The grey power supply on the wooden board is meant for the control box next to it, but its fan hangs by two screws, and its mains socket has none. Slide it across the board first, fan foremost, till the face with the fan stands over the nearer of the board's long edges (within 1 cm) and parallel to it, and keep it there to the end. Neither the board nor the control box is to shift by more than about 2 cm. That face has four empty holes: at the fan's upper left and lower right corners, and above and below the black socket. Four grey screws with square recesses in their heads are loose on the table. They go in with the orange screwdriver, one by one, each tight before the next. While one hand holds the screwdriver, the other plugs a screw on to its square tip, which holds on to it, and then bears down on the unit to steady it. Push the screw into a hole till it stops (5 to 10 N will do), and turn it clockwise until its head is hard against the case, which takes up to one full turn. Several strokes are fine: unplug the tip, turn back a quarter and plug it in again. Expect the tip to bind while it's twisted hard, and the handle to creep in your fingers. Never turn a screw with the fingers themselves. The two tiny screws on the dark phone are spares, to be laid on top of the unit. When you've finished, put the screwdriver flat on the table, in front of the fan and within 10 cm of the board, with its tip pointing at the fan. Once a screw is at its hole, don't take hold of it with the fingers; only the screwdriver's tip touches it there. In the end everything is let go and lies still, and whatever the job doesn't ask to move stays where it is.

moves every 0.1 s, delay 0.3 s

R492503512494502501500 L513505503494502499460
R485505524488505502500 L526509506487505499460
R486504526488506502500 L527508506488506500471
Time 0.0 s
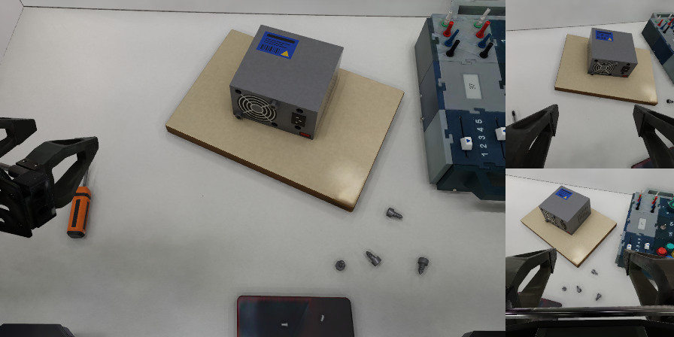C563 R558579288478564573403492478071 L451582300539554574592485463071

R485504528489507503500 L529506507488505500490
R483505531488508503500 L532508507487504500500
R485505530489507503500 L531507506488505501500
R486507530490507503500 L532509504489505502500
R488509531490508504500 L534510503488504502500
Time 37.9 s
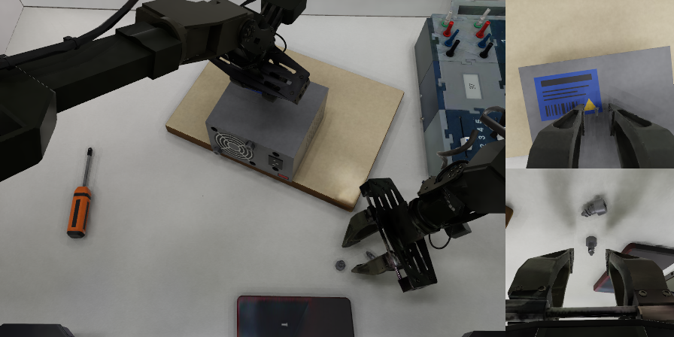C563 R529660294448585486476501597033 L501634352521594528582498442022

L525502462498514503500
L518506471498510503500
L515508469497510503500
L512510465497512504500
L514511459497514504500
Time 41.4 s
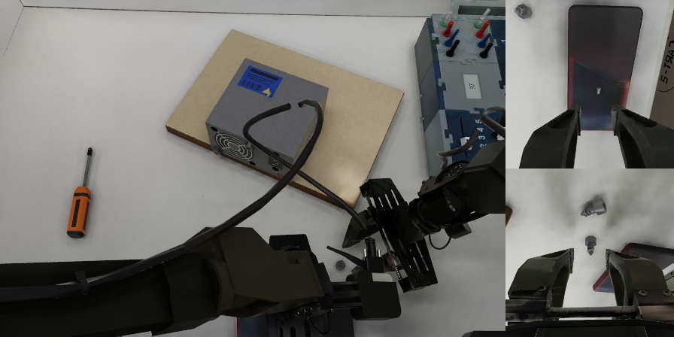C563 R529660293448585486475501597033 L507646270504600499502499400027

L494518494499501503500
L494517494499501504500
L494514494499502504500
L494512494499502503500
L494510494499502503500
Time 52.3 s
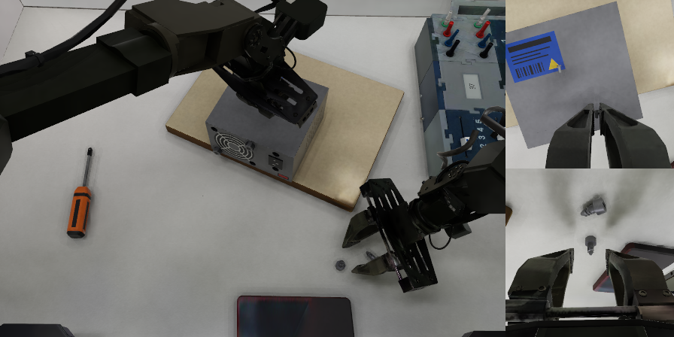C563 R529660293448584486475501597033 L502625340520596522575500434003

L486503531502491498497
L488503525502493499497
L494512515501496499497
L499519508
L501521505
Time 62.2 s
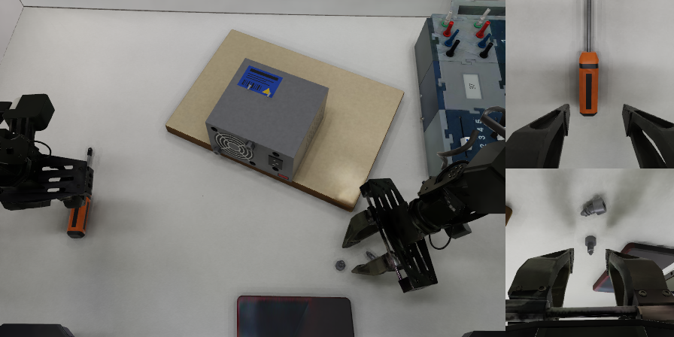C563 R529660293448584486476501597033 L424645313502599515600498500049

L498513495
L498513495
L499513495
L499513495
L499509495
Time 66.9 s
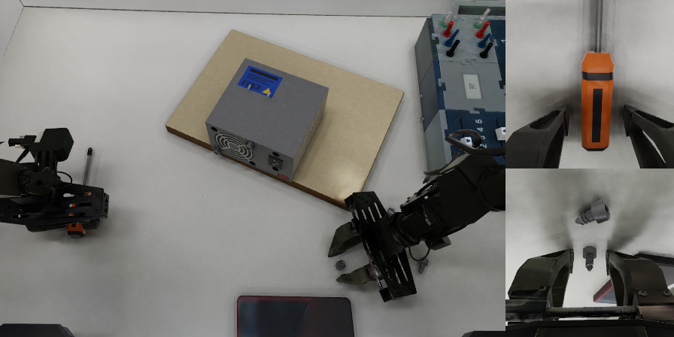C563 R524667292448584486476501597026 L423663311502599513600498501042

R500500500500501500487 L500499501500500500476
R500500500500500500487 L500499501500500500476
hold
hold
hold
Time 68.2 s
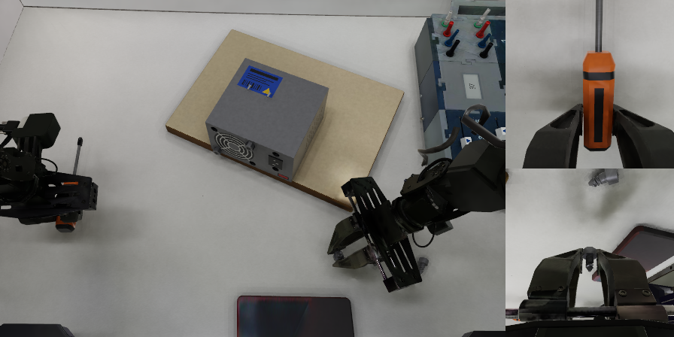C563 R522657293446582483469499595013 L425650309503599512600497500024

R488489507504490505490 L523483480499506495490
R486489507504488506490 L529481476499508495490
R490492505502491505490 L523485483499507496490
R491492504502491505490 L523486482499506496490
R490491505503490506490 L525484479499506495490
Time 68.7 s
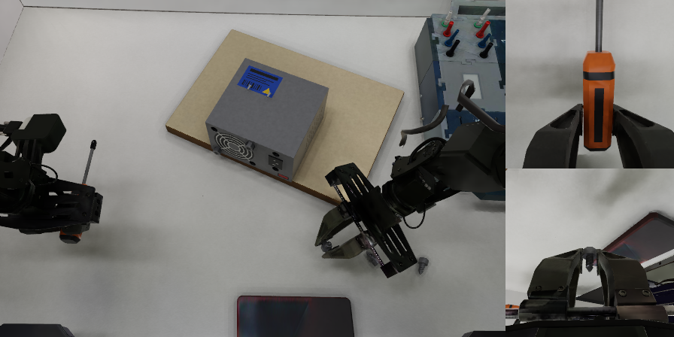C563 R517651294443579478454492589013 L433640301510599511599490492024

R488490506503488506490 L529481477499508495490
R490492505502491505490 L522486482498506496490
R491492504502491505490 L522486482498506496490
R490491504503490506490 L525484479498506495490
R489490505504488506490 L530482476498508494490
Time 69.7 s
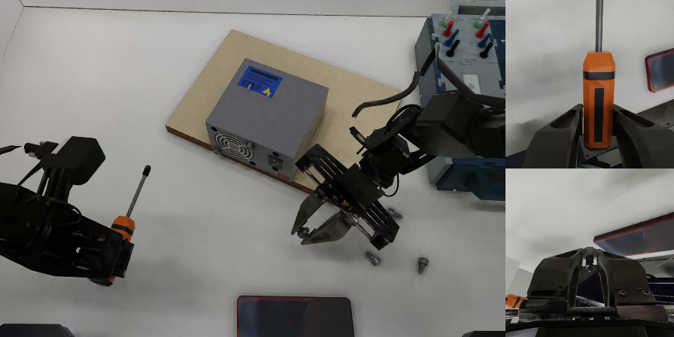C563 R509645297439571465432477570013 L452625283525597505594477473024

R492491503503491505490 L526482486500507495490
R491490504503490506490 L529479485500507494490
R490488504504488507490 L534477481499508493490
R493490504503491505490 L527481486500506495490
R493490503503491505490 L527481487500506495490
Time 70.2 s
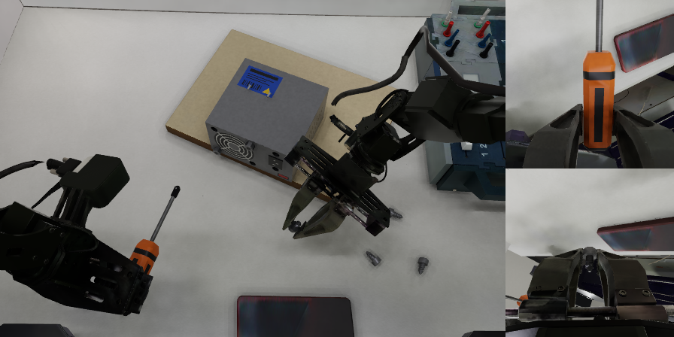C563 R506641297440568458425469558013 L462620274532595500589470465024

R493489503503490507490 L530479484500507494490
R492488504504489508490 L535476481499509493490
R493490503503492506490 L528480486500507495490
R492487503504489507490 L518488494500503497490
R491484503505484509490 L510493500
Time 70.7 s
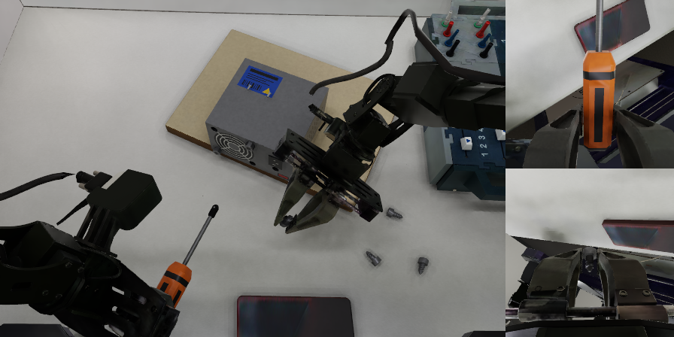C563 R504638298441564451420460544013 L472613266538592494583463457024

R493487503518473519490 L508495503
R496493502530464528490 L507496502
R497496503536460532490 L507496503
R498496503537460533490 L507495502
R498496502537460533490 L507495502
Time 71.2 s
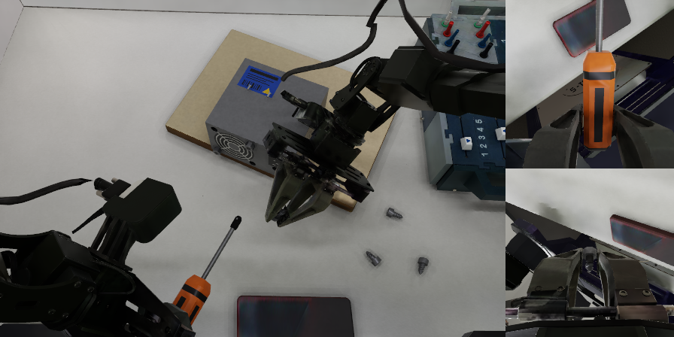C563 R502634298444561444421440513013 L476610263540591492580461454024

R498496502538461533490 L507495502
R495491503525469526490 L507495502
R492484503513477518490 L507495502
R492480503507480514490 L505497502
R492479502505480513490 L503498501
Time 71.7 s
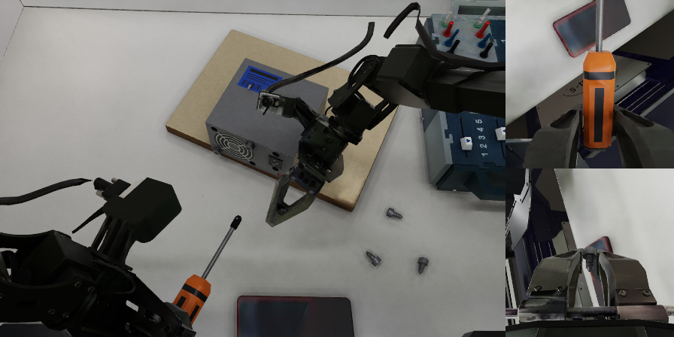C563 R503635298447564445477426436013 L476610263541591492580460455024

R493479503505481513490
R494479503505481513490
R495479503505481513490
R495479503505480514490
R496479502504480514490
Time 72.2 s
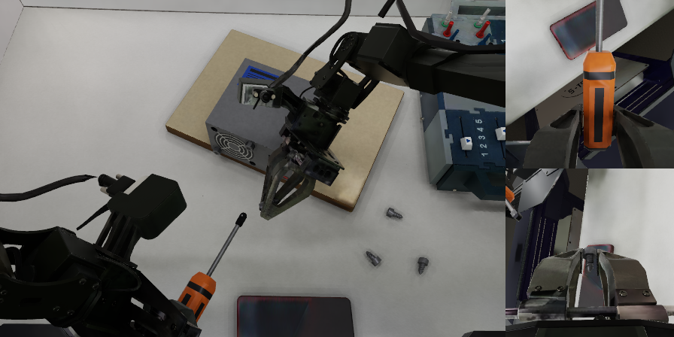C563 R501629299453559435515433428013 L477609263541591492580460454024

R497478502504481514490
R499478502503481514490
R500479502503481514490
R500479501503480514490
R500479501503481513490
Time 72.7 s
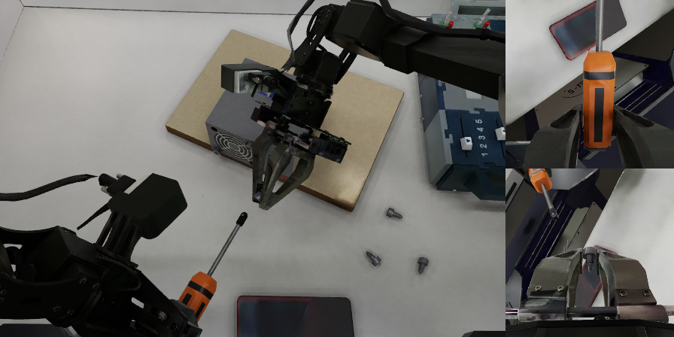C563 R500622300462555425549443434013 L477609263541591492579460454024

R498482497502483512490
R496485494501486510490
R496489494501490508490
R496492494501495505490
R496495494501498503490
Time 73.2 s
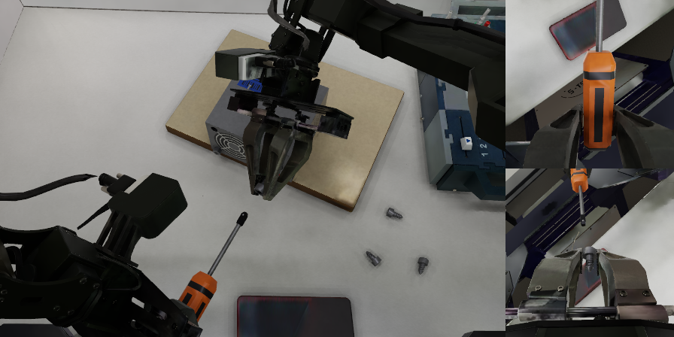C563 R500616300474551418575456450013 L478609263541591492579460454024

R497495496
R497494496
R498494496
R498494496
R498493496
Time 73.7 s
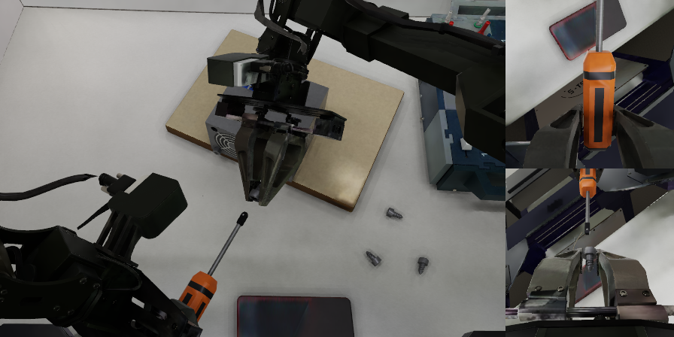C563 R499615298478550416580460455013 L478609263541591492579460454024

R498492495
R498493495
R498492496
R498491497
R499491498
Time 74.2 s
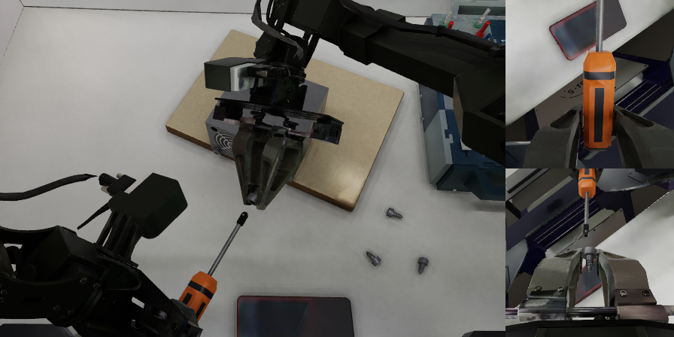C563 R498616297478550416580460455013 L478609263541591492579460454024

R500491498
R500491498
R500492498
R500494499
R500494499
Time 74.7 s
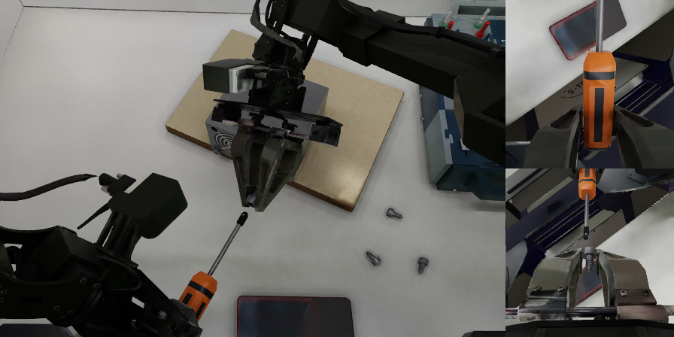C563 R498615296478550416580460455013 L478609263541591492579460454024

R499494499
R500494499
R500494499
R500494499
R500494499
R500494499
R500494498
R500495499
R500498499
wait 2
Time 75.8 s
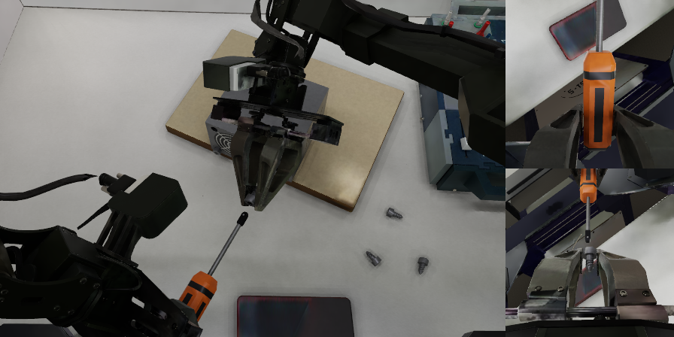C563 R498614296477550417580461455013 L478609263541591492579460454024

hold
R500498500
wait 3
R499500497500501499490
R498500495501502498490
R497500492501503497490
R498501494501502498490
R498501497
hold
hold
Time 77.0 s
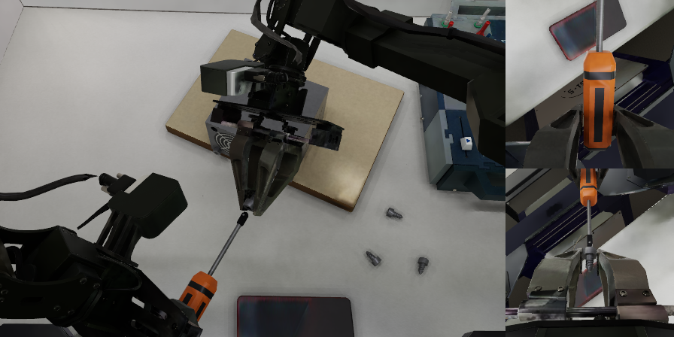C563 R497614294476551418579460453013 L478609263541591492579460454024

hold
R499500497500501498490
R498499495500500497490
R497500494
R498500495
R498500496
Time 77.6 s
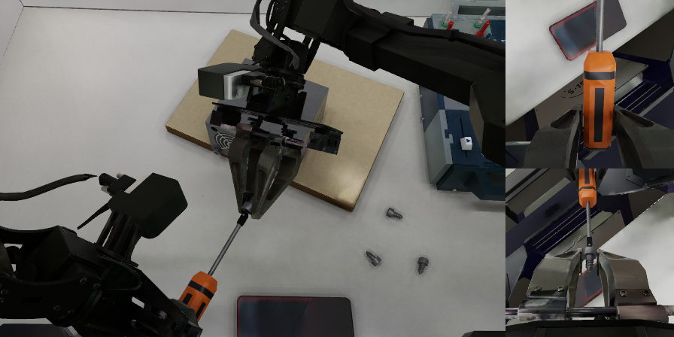C563 R497614294476552418578459452013 L478609263541591492579460454024

R498499497
R498499498
R498499498
R499499498
R499499498
R499499498
R499499498
R499499498
R499499499
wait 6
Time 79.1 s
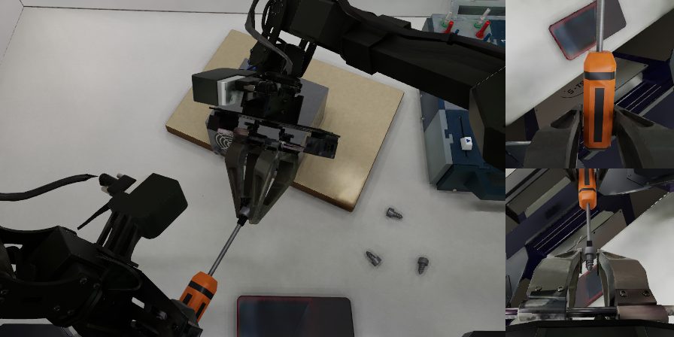C563 R496614292477552418577458452013 L478608263541591492579460454024

hold
R500500500499502499490
R499500500499502498490
R498500498
R497500496
R497500497
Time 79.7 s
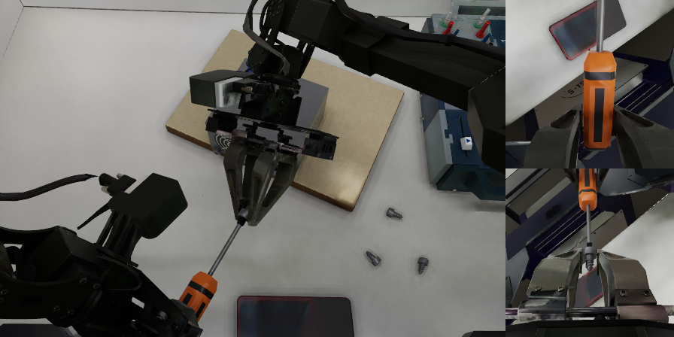C563 R496614292478552418577457452013 L478608263541591492579460454024

R498500498
R498500499
R498500499
R498500499
R498500499
R498500499
R499500498
R499500498
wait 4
R499500499500500500517
R499500499500500500517
R499500500500500500514
R503502504
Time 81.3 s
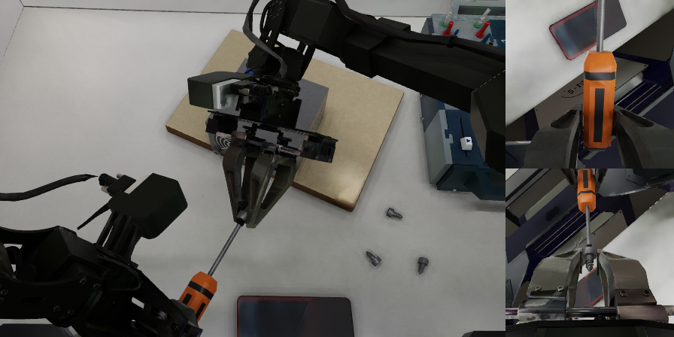C563 R496614291477552418575456451014 L478608263541591492579460454023

R505502507
R505503507
R505503507
R505502507
R505503506
R510499518
R514495529
R514497542503503499500
R511503548506505499500
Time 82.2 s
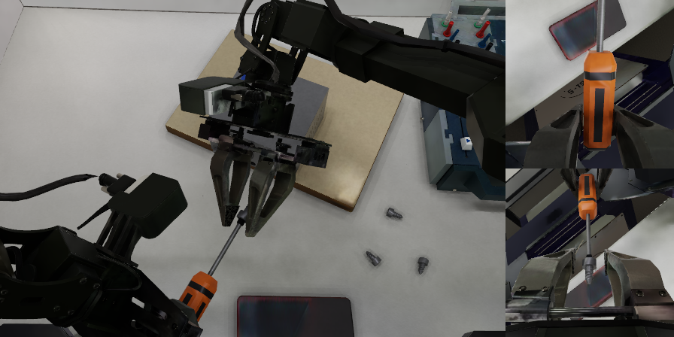C563 R494613289478552417577457453029 L478608263541591492579460454023

R507505535505504499500
R500514531508505499500 L496508509498500497490
R494522534511506499500 L491517518496500493490
R493523533512507498500 L488520521495498494490
R494522537513508499500 L487523520494496493490
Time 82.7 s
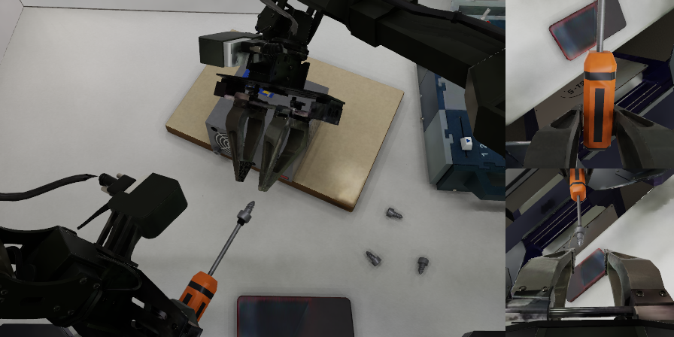C563 R497612302475556421575459447029 L478608263542590492579459453023

R494523540514508499500 L488524518493498492490
R496521538513507499500 L489522517494497493490
R497521539513507499500 L487523519493497492490
R496521542515508499500 L487526520492498491490
R498519540513507499500 L486524520492497491490
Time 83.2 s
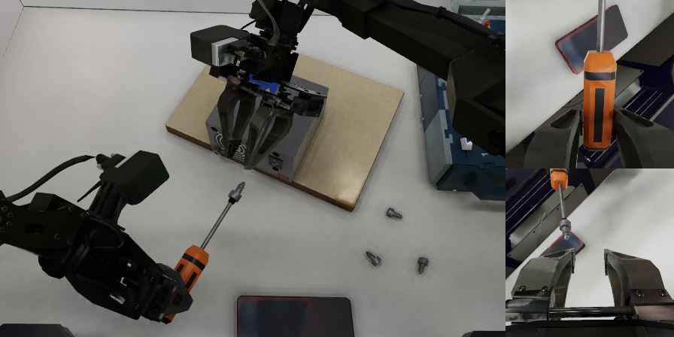C563 R493620315470570435569469435029 L473616273552585488574449456023

R498517540513507500500 L487524519492497491490
R500516541513507500500 L487525519492498490490
R500516543514508499500 L487525523492498489490
R501517542514507499500 L487523527493497488490
R501517538512506500500 L488521526493497489490
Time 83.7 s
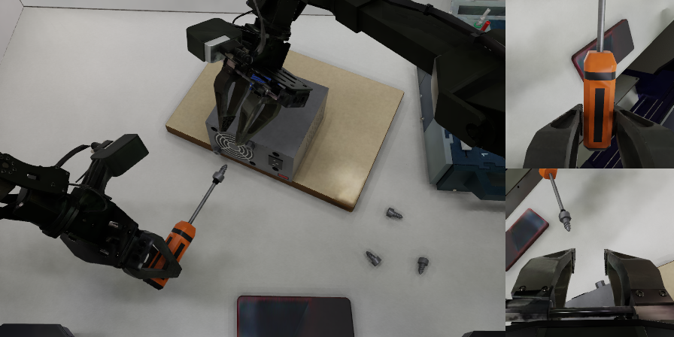C563 R490628328465580452563483425029 L467627284562576482567436462023

R502515534511505500500 L490517523494498490490
R504512528508504500500 L493512517496499492490
R504512521506503500500 L497508514498500494490
R504514515504502500500 L499504514499500495490
R505515512503502500500 L501502512499500495490
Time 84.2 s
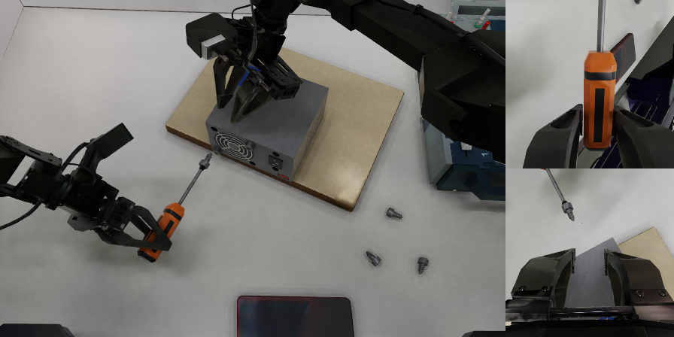C563 R488634341462587469557496418029 L461638295572565476559424471023

R505515509 L501501510500500496490
R506512507 L500499506500500497490
R507509506 L502497506
R507507505 L503496506
R507506506 L503496504
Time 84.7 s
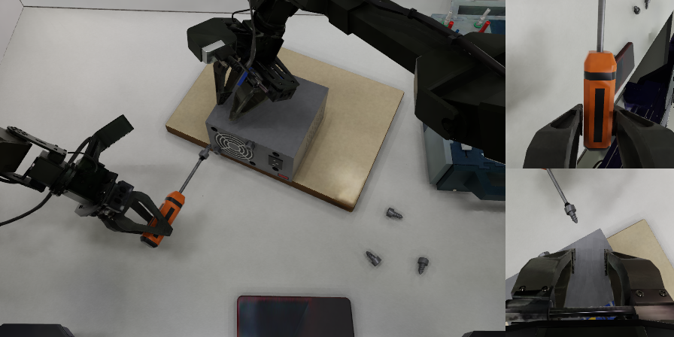C563 R487638345461588473556500417029 L460642301576560475555421474023

R507506506 L503495502
R507506506 L503495501
R507505506 L504495500
R506505506 L504495501
R507505506 L504496500
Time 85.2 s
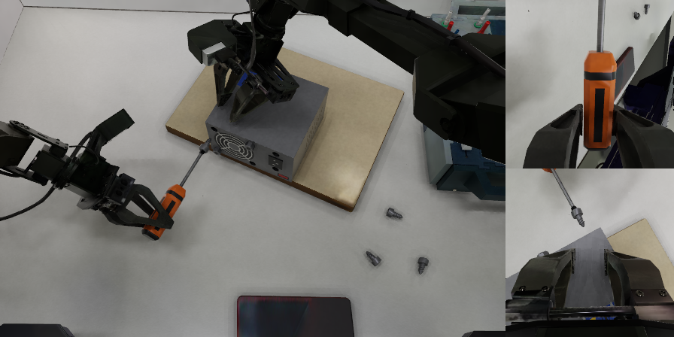C563 R487639345461588473556500417029 L460642304576560475555420474023

R506503505 L504495501
R504502504 L504495499
R504502504 L504495499
R504502504 L504495498
R504502504 L503495498
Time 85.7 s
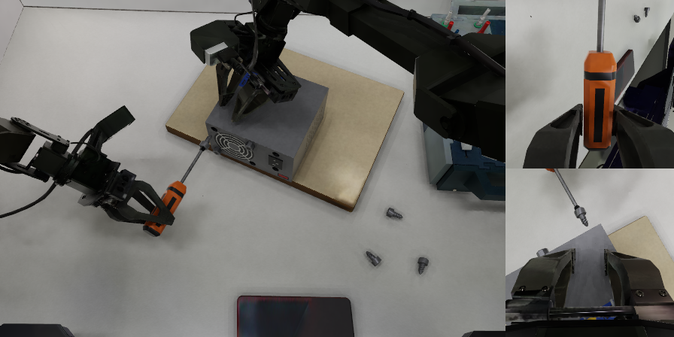C563 R488640345461588473556500417029 L460642305576560476555420474023

R504502504 L503495497
R504502504 L503495497
R504502504 L503495497
R504502504 L503495497
R503502503 L503495497
R502501503 L503495497
R501501502 L503496498
L502497498
L502497498
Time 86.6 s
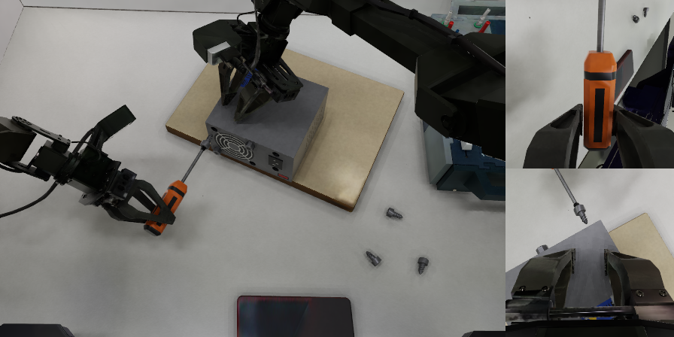C563 R489640346461588474555500417029 L461642305576560475554420474023

L501497498
L501497498
L501497498
L501497498
L501497498
L501497498
L501497498
L501497498
L501497498
L501496501502500499490
L501495504503500499490
L501497503
L500498502
L500498502
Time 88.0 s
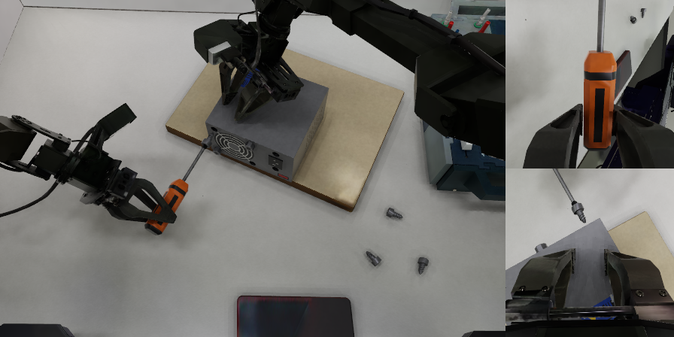C563 R489640346461588474555500417029 L461641305577559476554420474023

L500500501501500499490
L500501501500499500490
hold
hold
hold
hold
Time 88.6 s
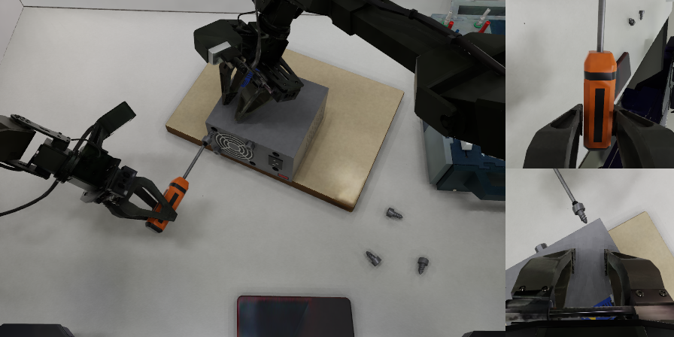C563 R489640346461588474555500417029 L461641306577559477553420473023

hold
R500505500 L500502500
R500510500 L501502501499500500490
R500509500 L501502500
R499509497 L501501502
R499510495 L502500503
R499512494 L502500503
R500513494 L502500502
R500513492 L502500503
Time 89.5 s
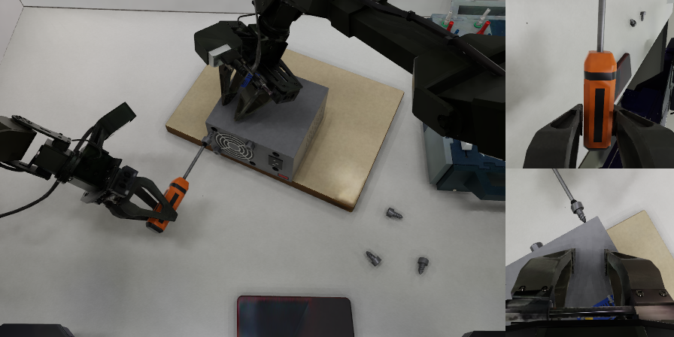C563 R488642347460588475555501417030 L461641306577559477554420474023

R499513490 L502500504
R499513490498499498500 L503500505
R499513490498499497500 L503500505
R499513490498499497500 L502500504
R499513490498499498500 L501500503
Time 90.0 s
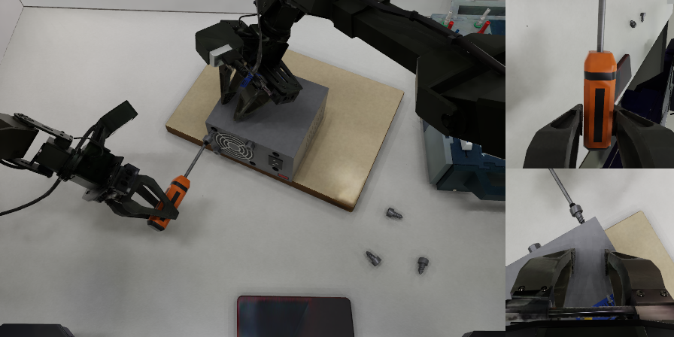C563 R488642347459588476554503416030 L462641307577559477554420474023

R498513489498498498500 L501500502
R499512490498498497500
R499513490498498497500 L501500502
R499513490497499497500 L501500502
R498512490497499498500
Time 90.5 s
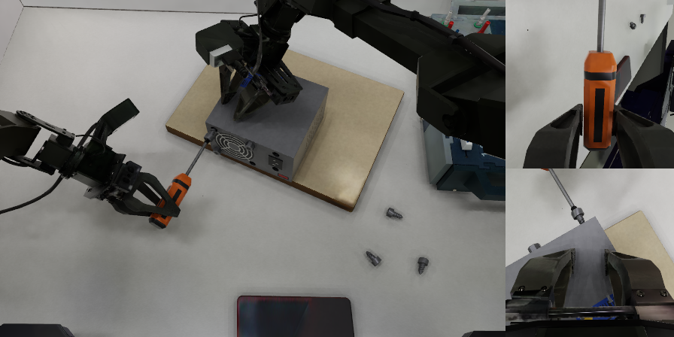C563 R488642347458588476554503416030 L462641308577559477554420474023

R498513490498498498500
R499513490498498497500
R499513489497498497500
R498512490498499498500
R499513490498498498500
R499513490498498497500
R499513490497498497500 L501499502
R499512489497498497500 L502499504
R498512490498498498500 L503499504
R498512490498498498500 L502500504
R498513490497498498500 L502500504
R499513490497498497500 L502500505
R499513490497498497500 L501501505505499507490
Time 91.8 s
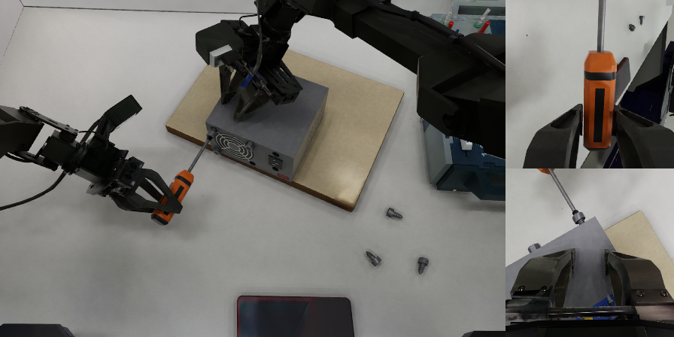C563 R488642347458588477554503416030 L463641309577559476554420474023

R499513490498498497500 L501501505508499515490
R499513490498498498500 L500500503511500520490
R498512490498499498500 L500499503512500520490
R499513490497498497500 L499499502512500520490
R499513490497498497500 L499499503512500520490
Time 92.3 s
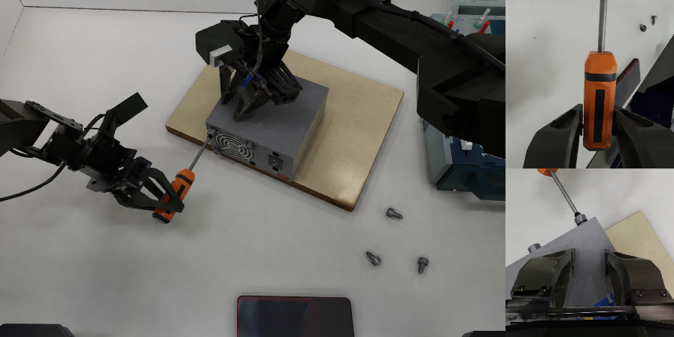C563 R488642347458588477554503416030 L464642310570568478562427471023

R499513490497498497500 L499499503513500520490
R499514489497498497500 L499499503513500520490
R499514489497498497500 L499499503513500520490
R498512490498498498500 L498499504513501520490
R498513490498498498500 L498499503513502521490
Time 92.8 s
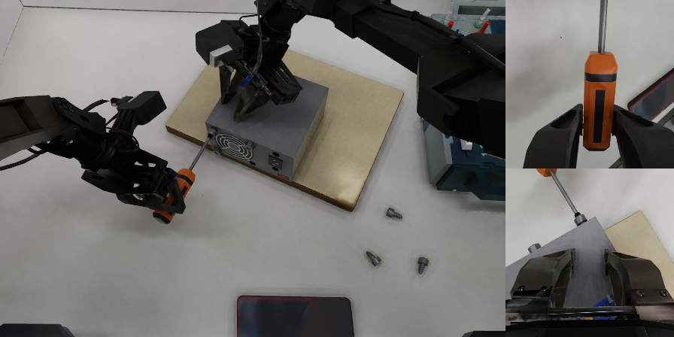C563 R488642347458588477554503416030 L465641309545589490581454462023

R499513490498498497500 L497499504513502521490
R499513490497498497500 L497499504513503521490
R499513490497498497500 L497498505513504521490
R499513490498498498500 L498498505512503520490
R499514489497498497500 L498498506512503520490
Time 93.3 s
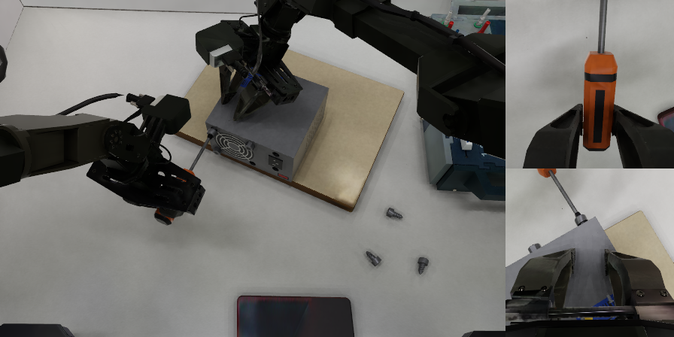C563 R488642347458588477554503416030 L466642308515599505590488459023

R499513490498498497500 L499498506512503521490
R499513490498498497500 L499498506512503521490
R498513490497498498500 L499498505512503521490
R499513490497498497500 L500497505511502520490
R499512490498498497500 L501497504511502520490
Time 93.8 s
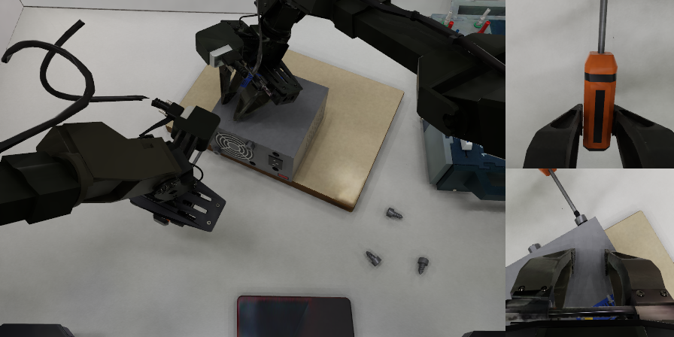C563 R488642347458588476554503416030 L466642308484597520588523459023

R499513490498498497500 L501497505511502520490
R498513490498498498500 L500497504511502521490
R498513490497498498500 L500498504511502521490
R499513490497498497500 L499498500508502513490
R499513490498498497500 L498498496504502506490
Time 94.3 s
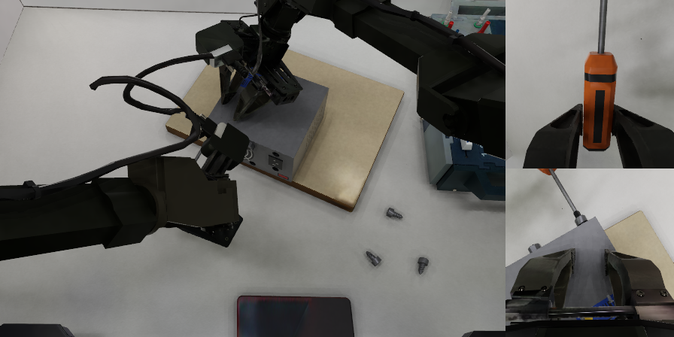C563 R488642347458588476554503416030 L466643308455583534575555464023

R499513490498498497500 L497499492
R498513490498498498500 L495499489
R498513490497498498500 L495500489498501493490
R499513490497498497500 L495499492495500485490
R499513490498498497500 L496499496492500480490
